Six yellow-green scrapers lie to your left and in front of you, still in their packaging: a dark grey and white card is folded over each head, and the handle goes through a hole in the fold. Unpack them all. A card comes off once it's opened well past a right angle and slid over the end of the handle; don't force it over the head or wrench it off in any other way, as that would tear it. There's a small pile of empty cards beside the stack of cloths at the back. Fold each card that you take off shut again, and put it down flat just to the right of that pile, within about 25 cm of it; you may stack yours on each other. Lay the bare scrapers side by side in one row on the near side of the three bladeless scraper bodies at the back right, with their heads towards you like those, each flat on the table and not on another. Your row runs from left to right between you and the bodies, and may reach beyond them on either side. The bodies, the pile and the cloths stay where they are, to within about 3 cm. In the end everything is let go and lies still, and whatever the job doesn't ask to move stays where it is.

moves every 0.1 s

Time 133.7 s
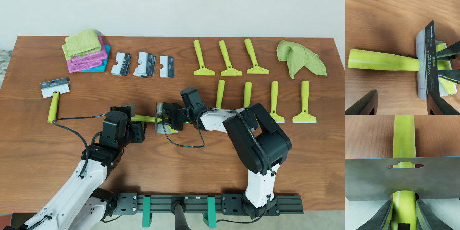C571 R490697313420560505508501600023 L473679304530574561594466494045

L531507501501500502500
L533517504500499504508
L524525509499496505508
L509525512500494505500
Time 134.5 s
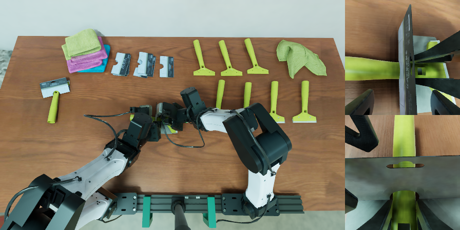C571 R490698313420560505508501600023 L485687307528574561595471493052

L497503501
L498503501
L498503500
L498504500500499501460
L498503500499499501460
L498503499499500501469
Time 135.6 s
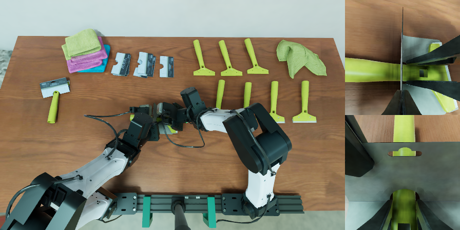C571 R490698313420560505508502600023 L484688307526575561596471494001

R498470506503499502490 L503467506503500498500
R503461507504500503490 L501459506505500497500
R505452511507499504490 L501454509507501496500
R516455511508500504490 L497458511507500497500
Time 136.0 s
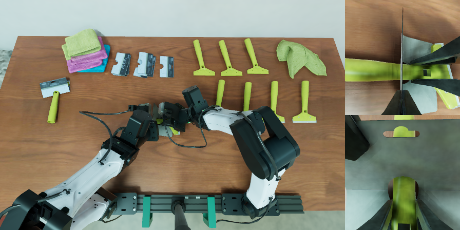C571 R493693311422563502508507599023 L485681305528577557595470493001

R525460511508499504490 L489464511507499499500
R535470509508500504490 L481474511506498501500
R542479507507500502490 L472483509505496504500
R550489507506501500490 L463492511505493507500
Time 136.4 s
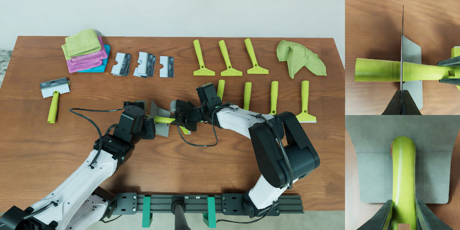C571 R505689310422562501509510599023 L482677305530577556594468493001

R542485506509498502490 L473491509506497504500
R536480507511498503490 L476493508506498504500
R532476507511497504490 L480496505505499505500
R525462508512497505490 L490500501504501511500
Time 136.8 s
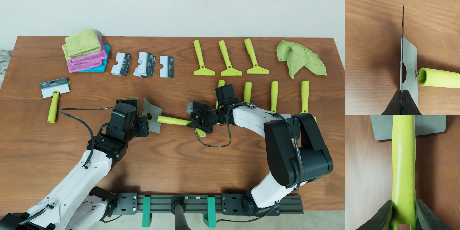C571 R520692308425566500513515598023 L476676308526576560596472495001

R522446512514498506490 L497504499504502517500
R531436519517508508490 L501508499504501526500
R542434526518518508490 L503511500504501532500
R544447526515528507490 L503510504505499538500
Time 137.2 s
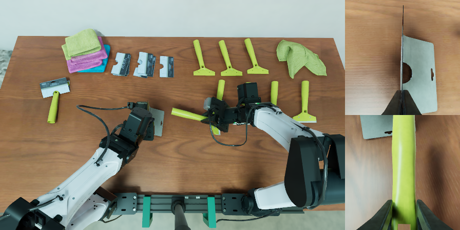C571 R535681311426565517528506596023 L478681305508581558600497491001

R538463524511533507490 L502506507508498541500
R534475521506536506490 L502504509510498542500
R536481520502539506490 L502504509511497542500
R538481522503541506490 L503504509512497539500
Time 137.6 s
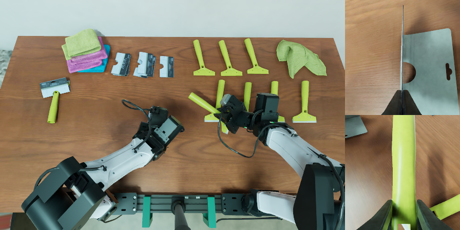C571 R547679316438562548561500579023 L481687305475576560590541487001

R539481524504542506490 L505504509512497537500
R539482524504542505490 L504503507511497531500
R540482525504543505490 L503503505510498527500
R541482525506544504490 L502497504509498518500
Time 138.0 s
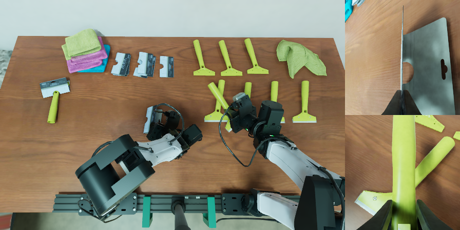C571 R559681320463563569589501546023 L483690306450558564569572489001

R540481525508545503490 L502491504507499512500
R537481524508544502490 L507471511508498501500
R533481522509543501490 L512454519509499495500
R526483520509537501490 L516450540508498492500
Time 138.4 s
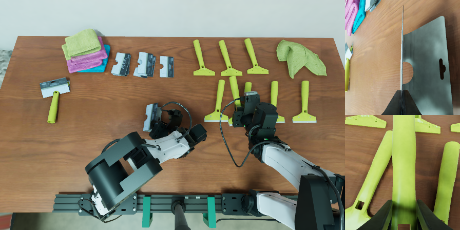C571 R570682324496562578600498506023 L485685309446553565565576492001

R521485516509532501490 L518450558507497492500
R512482514510522501490 L515467578504497496500
R505478514511513502490 L513488586500499501500
R500476514511507502490 L512507584495500505500
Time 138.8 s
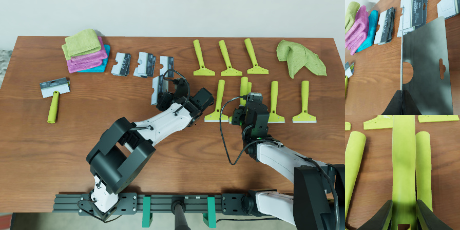C571 R575684325515562577599496484023 L491674335447552566571570502001

R496477514509503502490 L512512580493501506500
R494478513509500502490 L515509577495501503500
R493478514509499502490 L515507576496501502500
R492478514509499502490 L512507565497501500500
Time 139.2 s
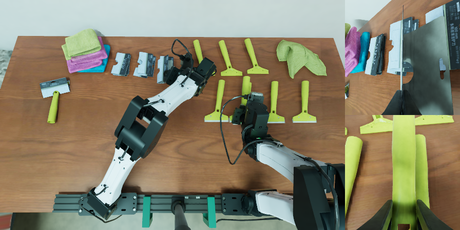C571 R575683325517560578598497482023 L496678361444554563569572500001

R493480512507499501490 L509509554498500499500
R495483510506499501490 L504508529
R498483510506500501490 L501507512
R498484509505500501490 L499504502
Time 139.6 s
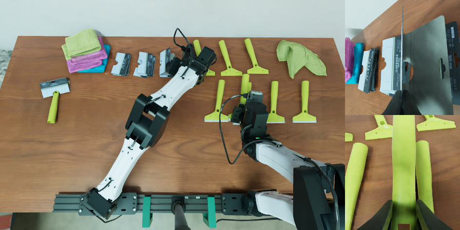C571 R574681327516558580598498482023 L497680370444555562570572499001

R499488507504500500490 L499502502
R499494503 L499502501
L499502502
L499502502
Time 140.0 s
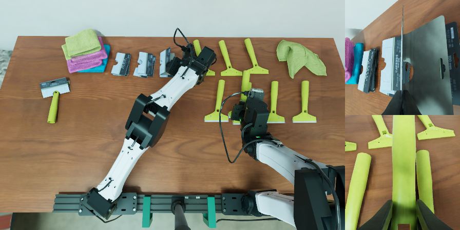C571 R574679328516556582598499482023 L498680370444555562570572499001

L499502502
L499502501
L498502501
L498502500
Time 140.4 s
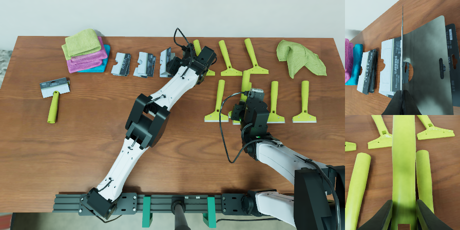C571 R574679328516556582598499482023 L498680371445555563570571499001

L497502500
L497502500
L498502499
L499502499
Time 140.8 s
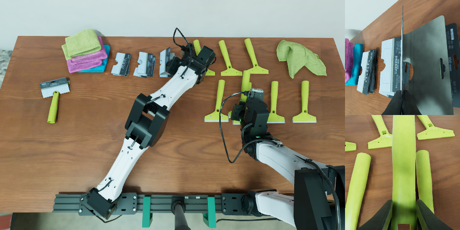C571 R574679328516556582598499482023 L497680371445555562570571499001

hold
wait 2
L500510501
L499520503500499500500
L499525503
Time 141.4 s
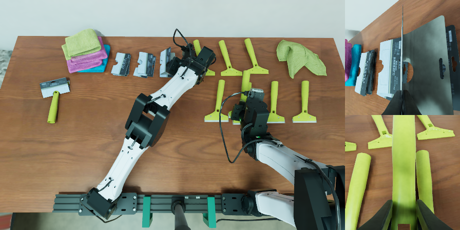C571 R574679328516556582598499482023 L498682372445555563570571500001

L498528502
L497519501
L498510500
L499505501
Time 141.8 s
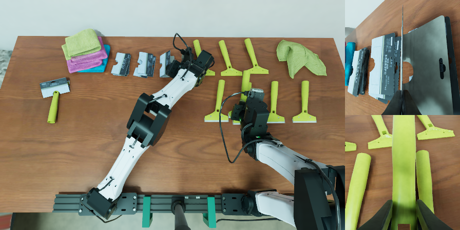C571 R574679328516556582598499482023 L497687372444555562570572499001

L499504501
L502504501500499497520
L505505501500499495520
L513502504500499480533
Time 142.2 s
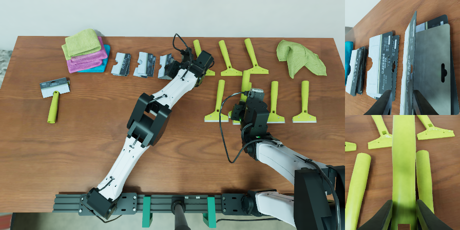C571 R574679328516556582598499482023 L498688371446557561572570498025

L519497507501499465520
L520488512502499449521
L518476514502499439513
L517466515503499438506
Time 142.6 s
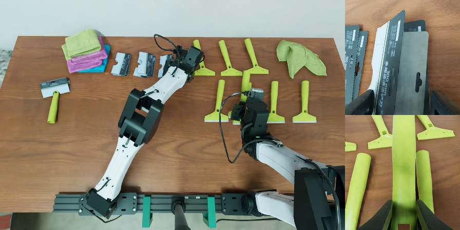C571 R574679328516556582598499482023 L500693375474575561595532501052

L518464514503500440500
L521485505501502456500
L524506497498504471500
L523518493498504485500
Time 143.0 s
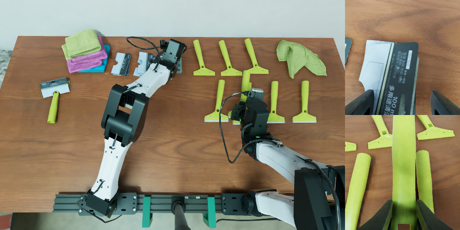C571 R574679328516556582598499482023 L501692379504577563600492504052

L520521494499503493500
L515522494498502497500
L511525493497502498500
L510521492497502499500
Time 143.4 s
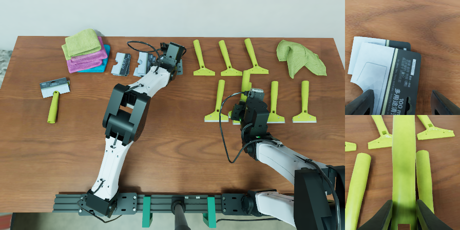C571 R574679328516556582598499482023 L502696380507576564599488504052

L510515492497502499500
L510512492497502499500
L510512492497502499500
L510512492497502499500
L510512492497502499500
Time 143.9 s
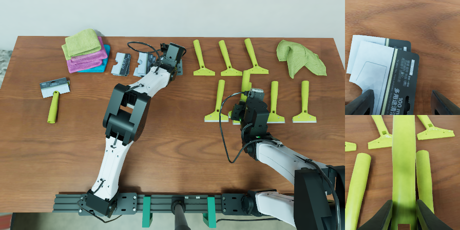C571 R574679328516556582598499482023 L502696380507576564599488503052

L510511493497502499500
L509511493497502499500
L506511494
L503510495
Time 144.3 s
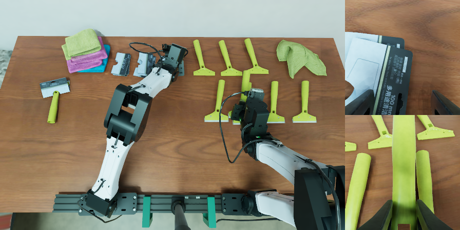C571 R574679328516556582598499482023 L504696379508576564599488503052

L502510496
L502509496
L502509496
L502509496
L502509496
L502509496
L502509496
L502509496
L502509496
L502509496
R477500500 L505484502500501498500
R453500499 L508460509502501498500
R430500499 L504448509503500498500
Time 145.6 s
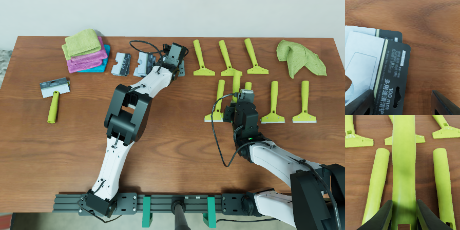C571 R562679327512556582599497488023 L505696377509580560599488502052

R425499502500505501490 L498438512507499498500
R427497507502508502490 L471433505510497500500
R431497509504510503490 L448429495511496502500
R441508508505511503490 L421430481512496503500
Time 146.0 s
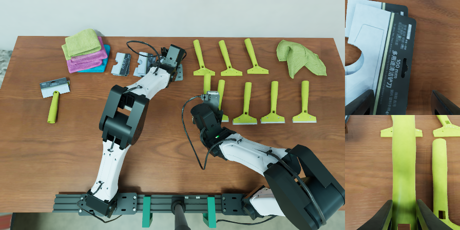C571 R534681326510558581600496491023 L500696369509583554599488502052

R447517508504510502490 L401431481514496504500
R471534506503510501490 L395435480513496505500
R489543506503508501490 L401440479513498505500
R504540506502507501490 L410442479514500505500
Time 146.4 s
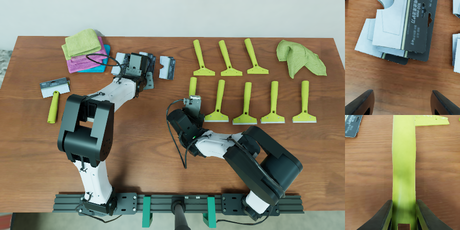C571 R522692327512556582599499486023 L469691356505584555599489508052

R509535503500505499490 L413443478514501505500
R510522501500504498490 L412443478514502505500
R511515499499504497490 L412444478514502506500
R511510500499504497490 L412446478514503507500
